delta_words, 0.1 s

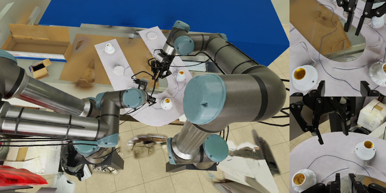R 80 786 521, -34 86 -37, -73 1 68, 18. L 19 815 420, 17 87 47, 94 0 -33, 66. Camera 942, 2 89 46, 100 -2 0

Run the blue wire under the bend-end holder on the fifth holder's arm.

R left 16 down 7 away 16 ccw 4 close 1 L left 16 away 7 ccw 6 open 1
